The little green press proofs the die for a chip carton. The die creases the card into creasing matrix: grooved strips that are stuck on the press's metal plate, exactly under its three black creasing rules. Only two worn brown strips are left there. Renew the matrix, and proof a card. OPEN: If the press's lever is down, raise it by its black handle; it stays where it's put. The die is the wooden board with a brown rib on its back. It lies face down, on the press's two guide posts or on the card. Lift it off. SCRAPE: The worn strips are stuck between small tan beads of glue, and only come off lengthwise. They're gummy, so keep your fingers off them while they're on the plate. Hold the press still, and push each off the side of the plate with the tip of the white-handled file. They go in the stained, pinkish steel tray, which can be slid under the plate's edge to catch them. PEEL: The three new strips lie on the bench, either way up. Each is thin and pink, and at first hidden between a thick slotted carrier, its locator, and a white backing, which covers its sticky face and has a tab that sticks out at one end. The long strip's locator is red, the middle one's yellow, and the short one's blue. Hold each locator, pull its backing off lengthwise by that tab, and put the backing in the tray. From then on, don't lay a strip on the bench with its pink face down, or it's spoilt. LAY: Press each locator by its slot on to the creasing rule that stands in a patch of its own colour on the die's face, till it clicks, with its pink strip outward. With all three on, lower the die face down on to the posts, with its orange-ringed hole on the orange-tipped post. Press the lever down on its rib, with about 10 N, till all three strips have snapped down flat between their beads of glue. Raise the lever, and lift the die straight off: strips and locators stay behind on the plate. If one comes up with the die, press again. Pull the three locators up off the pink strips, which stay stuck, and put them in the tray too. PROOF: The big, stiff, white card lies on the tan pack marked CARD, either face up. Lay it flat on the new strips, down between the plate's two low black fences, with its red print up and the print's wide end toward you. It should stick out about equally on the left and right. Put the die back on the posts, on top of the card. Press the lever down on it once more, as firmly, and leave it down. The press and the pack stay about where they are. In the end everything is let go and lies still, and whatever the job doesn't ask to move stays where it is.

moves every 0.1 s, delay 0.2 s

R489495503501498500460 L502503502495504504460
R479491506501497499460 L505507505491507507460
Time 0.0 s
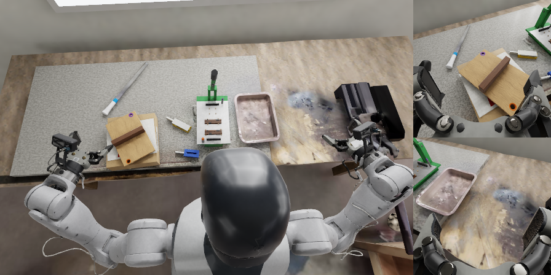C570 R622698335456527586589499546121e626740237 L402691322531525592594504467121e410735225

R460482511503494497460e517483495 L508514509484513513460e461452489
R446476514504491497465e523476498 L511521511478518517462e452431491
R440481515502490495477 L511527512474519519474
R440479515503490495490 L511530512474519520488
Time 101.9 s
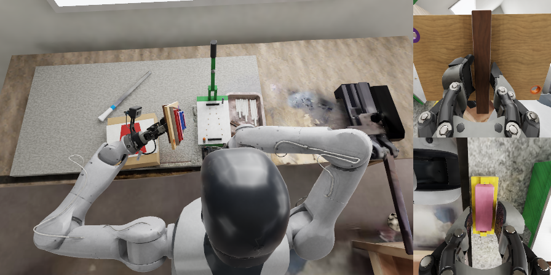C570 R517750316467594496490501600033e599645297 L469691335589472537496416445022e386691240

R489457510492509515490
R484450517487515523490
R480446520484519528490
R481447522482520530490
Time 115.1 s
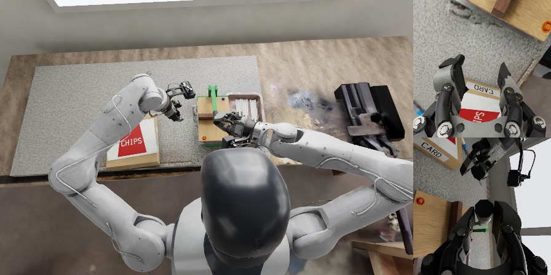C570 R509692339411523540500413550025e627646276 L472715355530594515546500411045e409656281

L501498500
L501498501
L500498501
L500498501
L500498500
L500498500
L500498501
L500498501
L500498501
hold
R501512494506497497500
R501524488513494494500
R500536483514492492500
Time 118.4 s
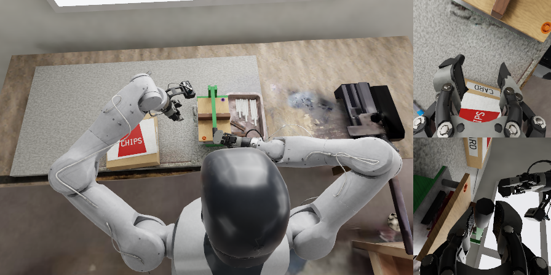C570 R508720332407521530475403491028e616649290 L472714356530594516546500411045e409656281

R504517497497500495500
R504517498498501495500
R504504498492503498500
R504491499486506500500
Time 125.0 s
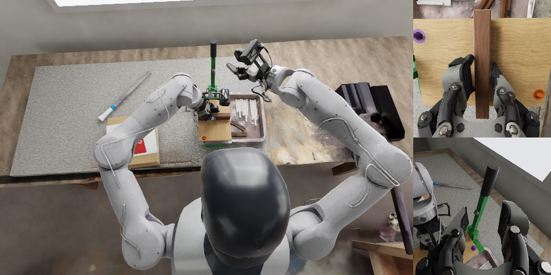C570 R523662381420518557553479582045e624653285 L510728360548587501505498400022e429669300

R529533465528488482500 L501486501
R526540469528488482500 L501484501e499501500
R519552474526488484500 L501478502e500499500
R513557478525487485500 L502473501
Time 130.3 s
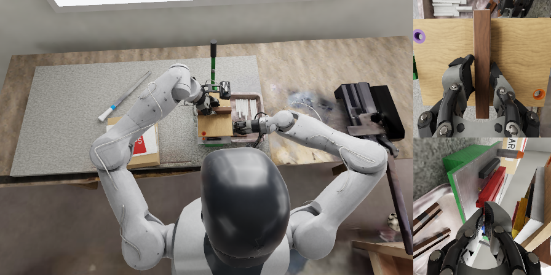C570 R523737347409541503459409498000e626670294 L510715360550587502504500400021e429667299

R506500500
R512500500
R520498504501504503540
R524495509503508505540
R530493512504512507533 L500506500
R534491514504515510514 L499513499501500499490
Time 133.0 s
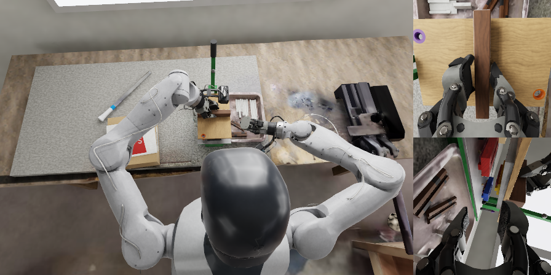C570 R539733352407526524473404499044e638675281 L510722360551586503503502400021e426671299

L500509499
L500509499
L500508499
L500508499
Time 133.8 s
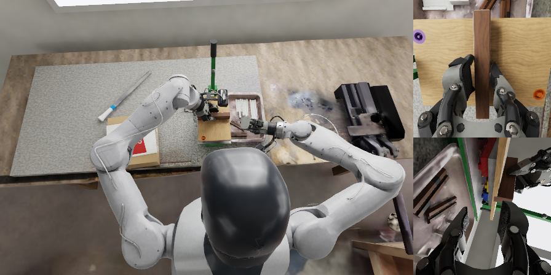C570 R539733352407526524473404499044e638675281 L510728360551586503503502400022e426674299

hold
hold
R498488505494502503511 L500501500500500501525
R495477510488505507511 L500501500500500501525
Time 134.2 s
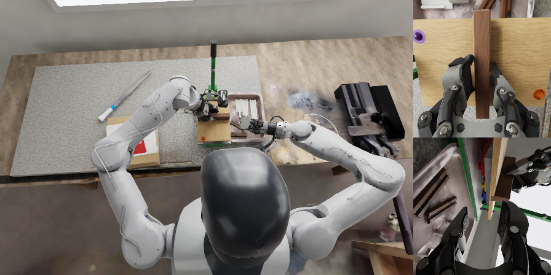C570 R539733352407526524473404499044e638675281 L510728360551586503503502400021e425676299

R489456519481509512507 L500501500500500500518
R485444524474512515500
R481436525473512517500 L494490499
R480437525472512517500 L488481499
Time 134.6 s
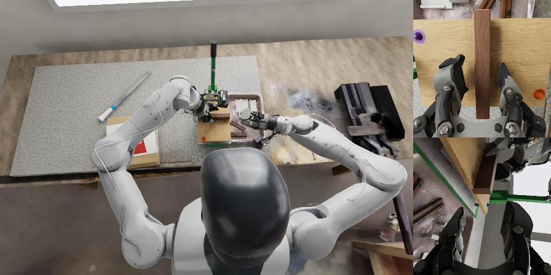C570 R537722358407521529487404526054e637674281 L510728360551586503503502400045e425675299

R480439525471513517500 L475476500501495501500
R481439526471513517500 L466477499500490501500
R480440525471512517500 L451480497500483501500e463499475
R480441525472513517500 L440483496500478501500e457502467
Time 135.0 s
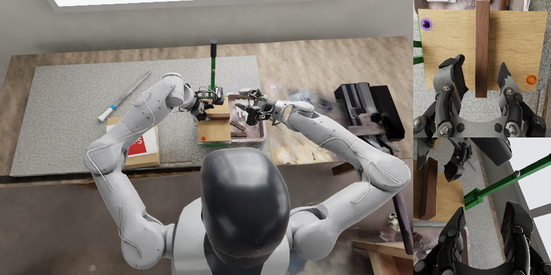C570 R530698370410514542520428566054e635669283 L503721359551586505508501400045e420673295

R479444524472513517500 L443488495499480500500
R479445524471512517500 L450491495499482500500
R481451522475510515500 L466494496500488500500
R482456519479509513500 L478497498500493500500
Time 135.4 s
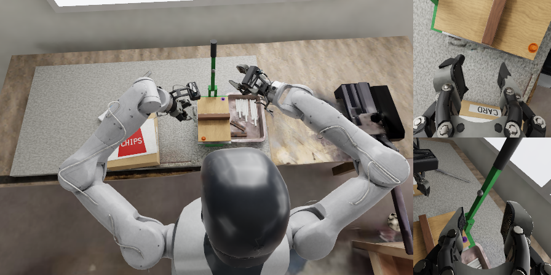C570 R524675381417514555550473582054e628662287 L480715357546587519537500407045e406672284

R487471512485506508500 L491499499499497501500
R490480506492503505500 L497500499
R494491503497502502500
R496496500
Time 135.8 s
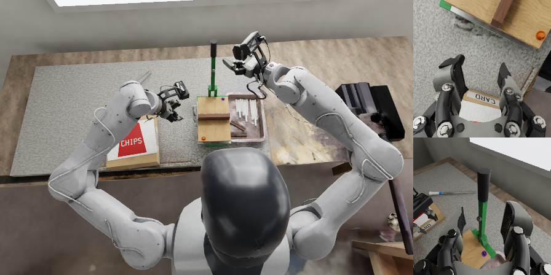C570 R519661388422518560562506579054e621656291 L472714356544587523545500411045e401672278

R497499498
R497499498
R497499498
R497499498
R497499498
R497499498
R497498498
R498499499
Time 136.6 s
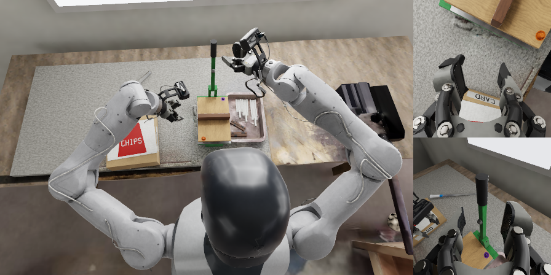C570 R518660389423518561563507577054e620655292 L472714356544587522545500411045e401672278

hold
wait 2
R492502506499499501500
R485504513
R477508520
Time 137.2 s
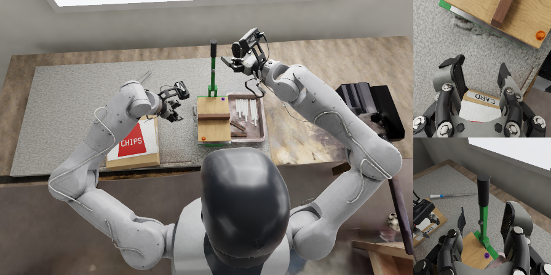C570 R517659389422518560562507578054e618655293 L472714356544587522545500411045e401672278

R471509522
R476507517e472496514
R484505511e480495508
R495503506499500499470
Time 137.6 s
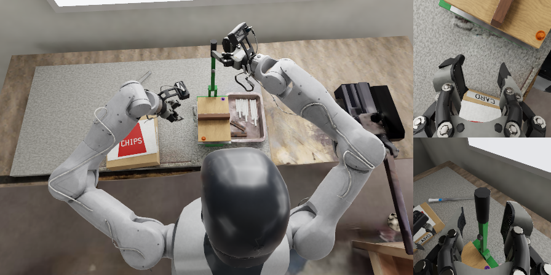C570 R508661396422517560562508578054e610655298 L472714356544587522545500411045e401672278

R499501502499500500470
R501501501500501500481
R501500501500501500495
R501501487504499497500
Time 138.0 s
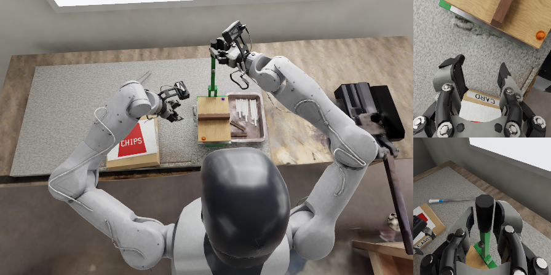C570 R505662398422518560562509578027e606654299 L472714356544587522545500411045e401672278

R502500474507497494500
R502502460510495491500
R502503454513494489500
R502506453513493489500
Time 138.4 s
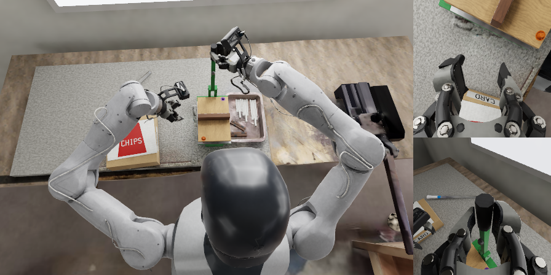C570 R506662391421518559560499580025e610652296 L472714356544587522545500411045e401672278

R503508456513492489500
R503511461513492490500
R502512464512493491500
R502516464513493490500
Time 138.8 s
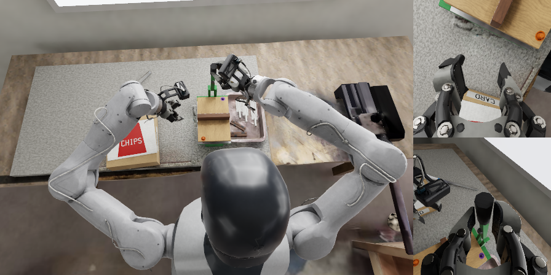C570 R506665373419519555549473583025e619649288 L472714356544587522545500411045e401672278

R502519463515492489500
R502523463517491488500
R502526463518491488500
R502528467517491489500
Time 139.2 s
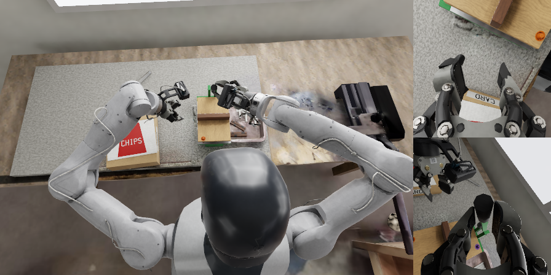C570 R507671360416520551536451579025e624649283 L472714356544587522545500411045e401672278

R502528470516492490500
R502529474516492490500
R502530476516492490500
R502535478517492490500
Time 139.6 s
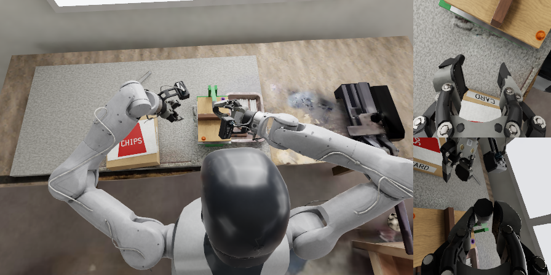C570 R508683346413522545513424563025e629651279 L472714356544587522545500411045e401672278

R501539478519491490500
R501543480518490490500e501509507
R501546482517490489500e498509511
R502546487517491490500
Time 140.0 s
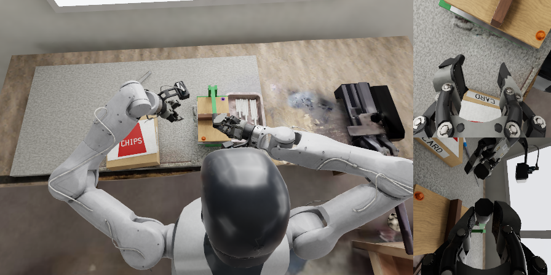C570 R508696337411522539494408537025e629652279 L472714356544587522545500411045e401672278

R501547489516492491500
R501538493511494493500
R501528496506496495500
R501521500506497496500
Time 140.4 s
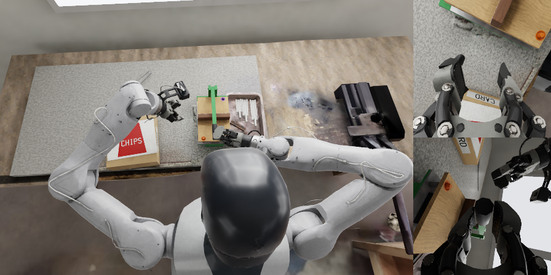C570 R508713332409524533478403510025e627654284 L472714356544587522545500411045e401672278

R501521500506497497500
R501519501506497497500
R502519501504498497500
R502513501
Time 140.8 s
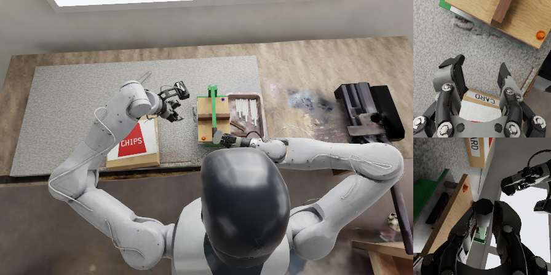C570 R508720331408524531474404498025e624655288 L472714356544587522545500411045e401672278

R503511501
R503510501499500497500
R503510501499500497500
R503510501498501497500
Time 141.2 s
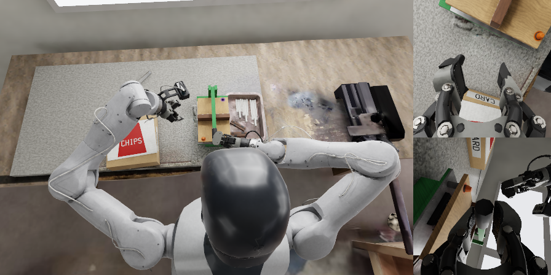C570 R508721331407523530474404493026e623656290 L472714356544587522545500411045e401672278

R503510501498501497500
R503510500499501497500
R503510500
R504510501
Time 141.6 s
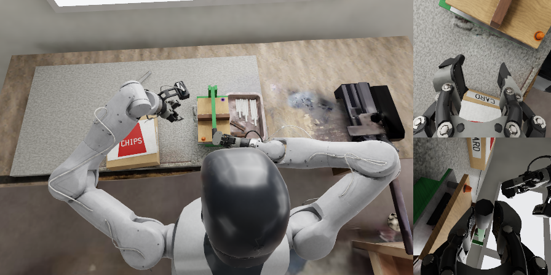C570 R508722331407523530474404493026e622656290 L472714356544587522545500411045e401672278

R504510501498501498500
R504510500498501498500
R503510500498501498500
R504510500498501498500
R504497501492504500500
R504484502487507502500
R502465506484509506500
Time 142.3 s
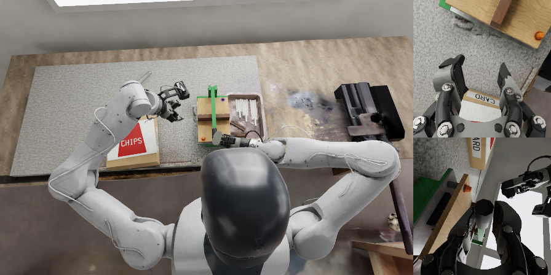C570 R508722331408524530473404496026e623656289 L472714356544587522545500411045e401672278

R499451508483510510500
R499449511484509511500
R500453512484509510500
R500457515485509510500 Le500493497
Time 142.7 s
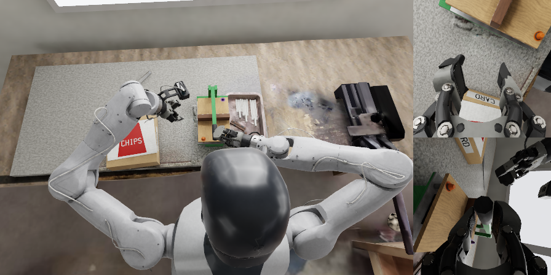C570 R509712333410527535480404521025e627654283 L472714356544587522545500411045e401672278

R500459517486509510500 Le500492497
R500462520484509510500
R501461523483509511500
R501462528483510512500
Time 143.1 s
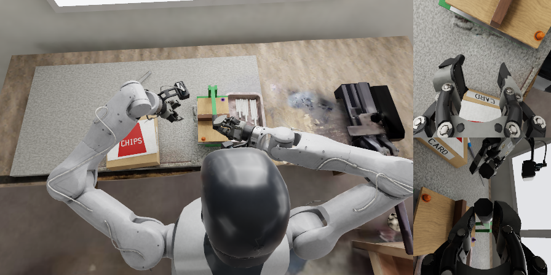C570 R508695338412525540499414550025e630653279 L472714356544587522545500411045e401670278

R501463531483510512500
R500468531483509511500
R499472531484509511500
R499476531485508510500
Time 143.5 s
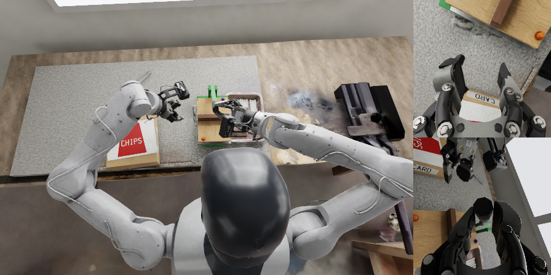C570 R508680349414522546520432571025e629652279 L472714356544587522545500411045e401670278

R499479531485507510500 Le500494498
R500480536485508511500e488503516 L512498501500505500505e507493506
R500481540484509511500 L523497503501509500505
R499484541484509511500 L544501505500517500500
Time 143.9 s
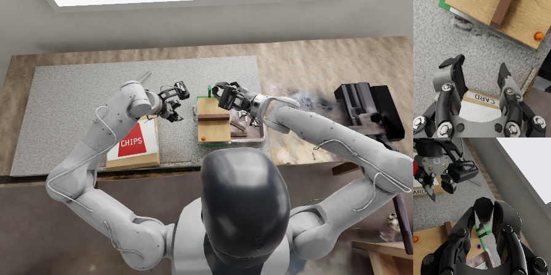C570 R507670361416520550538455581025e624651284 L473714356545587522544500410046e403669279

R499487541486508511500 L557505506500523500500
R499491540488507510500 L556512505500521500500
R499494538489507509500 L547516505500517500500
R499498543487507510500 L531514504499511500500
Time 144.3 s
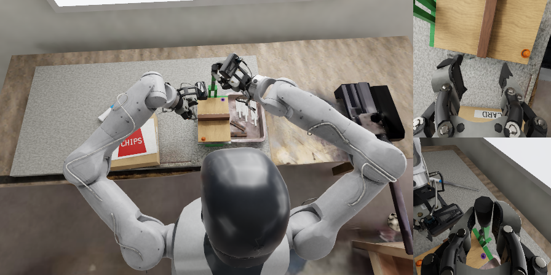C570 R506664377419519556553481583025e618651291 L492715358549587510518501402050e413668289

R499500549486506511500 L520510502499506500500e518511512
R500502539490504508500 L507505502e507509506
R500503526494503505500 L503502500
R500503512497502502500
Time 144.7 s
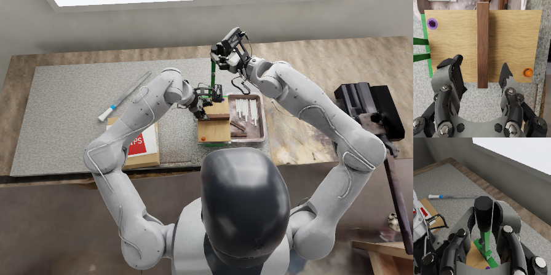C570 R506662393421518559560504580025e609654298 L504719359550587502504500400050e423670297

R500502504
hold
hold
hold
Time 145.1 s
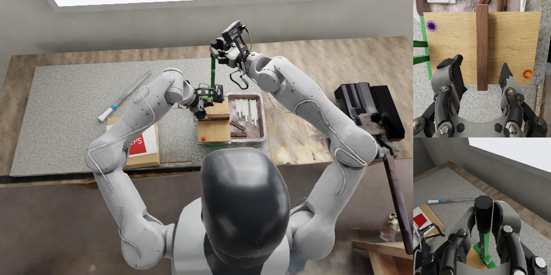C570 R505662398422518560562508578025e606655300 L504719359550587502503500400050e424671297

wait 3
R501501501500500500526 L504508500
R501501501500500500526 L508515500
R501500500500500500516 L512521498
L514524498
R512497490 L511520498
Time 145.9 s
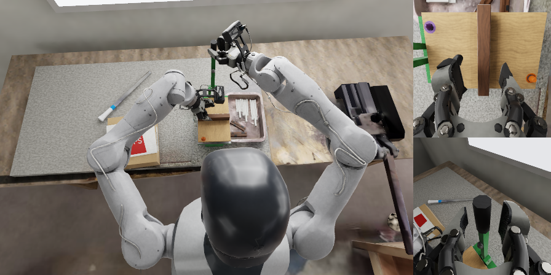C570 R506662398422518560562509578048e607655300 L506723360549587502504501400050e425673298

R524494481e524492481 L508514498
R528491481e526492479 L504506499500500500460
R524492484 L501502499500500500460e500507501
R513496491 L500500499500500500473e499506500
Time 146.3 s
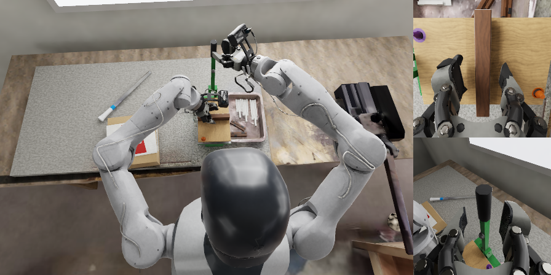C570 R511661394422518560562509578049e611654297 L510730360549587502504500400043e427676299

R505498497 L500500499500500499488
L500500500500500500488
L500500500499500500488
hold
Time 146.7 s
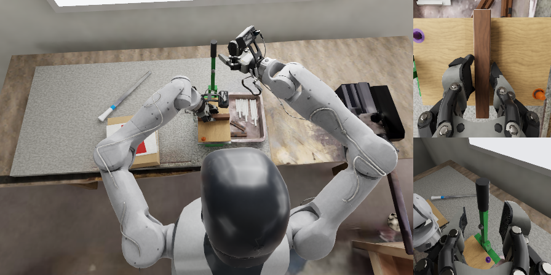C570 R515660391422518560562509578049e616653293 L510730359549587502503501400022e427678300

hold
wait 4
L501493500
L501485501
L501475502
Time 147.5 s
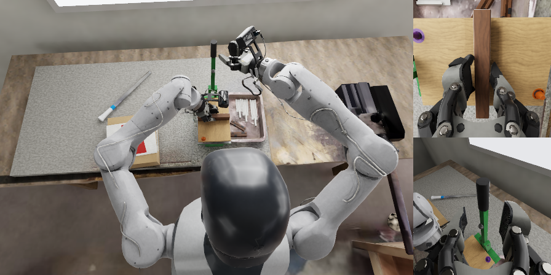C570 R515660390422518560562509578049e616653293 L510730359549587501504500400022e427677300

L502468503
L501468502
L499469500502500499490
L490474495503496501490
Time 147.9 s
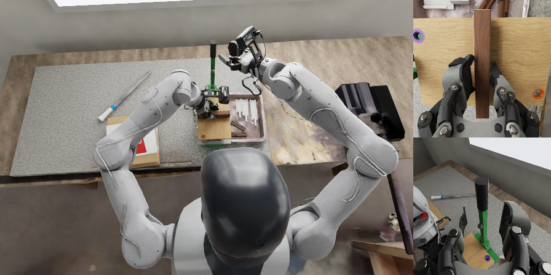C570 R515660390422518560562509578049e616653293 L510722360549587501504499400022e428673300

L482479490503493504490
R500512492499496494495 L466478479505489507490
R500523483498492488495 L454475470506485509490
R501539472497487480500 L445473468507482511490
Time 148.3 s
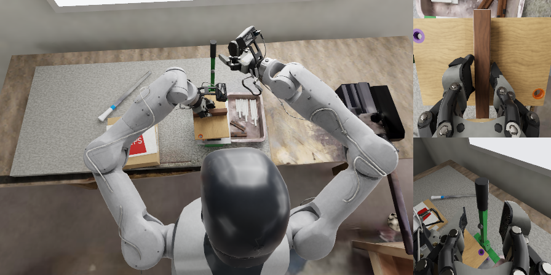C570 R515661390421519559561508579049e616653293 L504713356544589507512502401022e422668295

R500551464496484474500 L445473469508481511490e463476457
R499556462495484473500 L441481486507475508490e469483459
R496556460495483472500 L437489504507468506490
R495558460494483472500 L448505529505468500490
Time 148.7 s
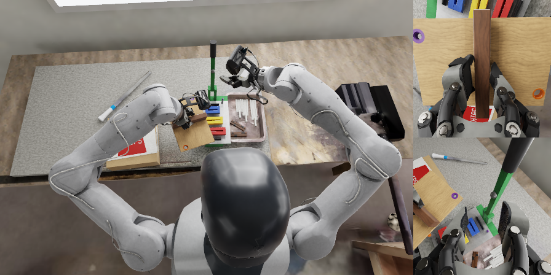C570 R516679377422547541544495589045e616651292 L481704344525594525540513409022e407661281

R493558461493484472500 L464515547504471494490
R492559461492485472500 L472524557503473492490
R491559461492485473500 L478526559502475491490
R491555465492487475500 L480526559502476490490
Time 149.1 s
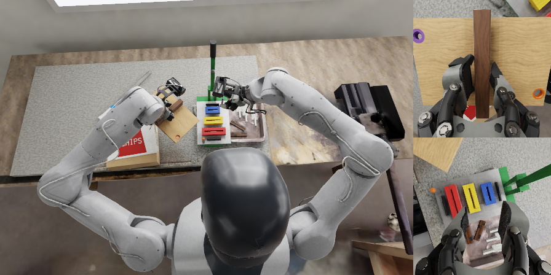C570 R516700363437575521522490597045e610647293 L463706354513592538573517434022e402661275

R491550468492489477500 L479526560503476491490
R492535478495492485500 L481527555502477492490
R494523486497495491500e481506509 L484529550502479492490
R498510495498498495500 L490537532501488495490
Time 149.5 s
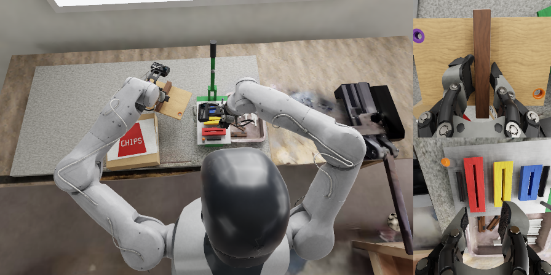C570 R514723347469595502499498600045e594645299 L453719382509588547595506470021e407667284

R496503498 L496544515500495497490
R497500500 L500534504e500523503
R498501499 L500522501e499518501
L501507501
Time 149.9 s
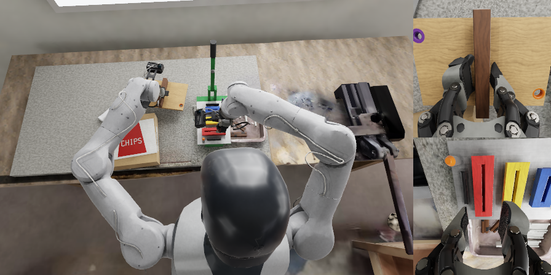C570 R513727345475597499496500600045e590647300 L449734393507587548599501485021e412674290

L500500501
L500495503
L500495503
L500496502
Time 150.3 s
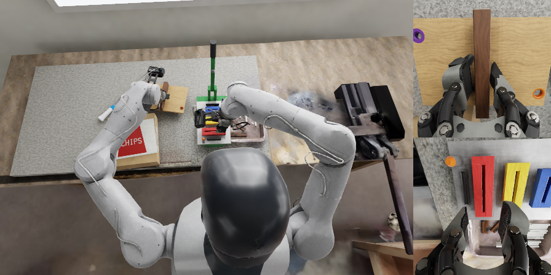C570 R513727345475597499496500600045e589647300 L449739392507588548599500486021e412678291

L501496502
L501496502
L500496502
L500496502
L501496502
L501496502
L500496502
L500496502
R496512500 L500503502
R492525500 L500511502
R493529498 L500516501
R495526498 L500515501
R497514498500499499476 L501507502
R500505498500499499476 L501500502
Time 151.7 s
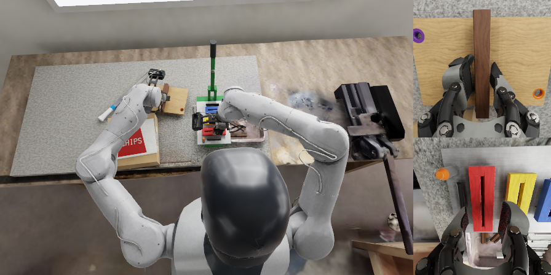C570 R510735345474597499497500600045e587650303 L449744393507587548599500486022e412681291

R501501500500500500486
R501500500500500500488
R501500500500500500488
R501500500500500500488
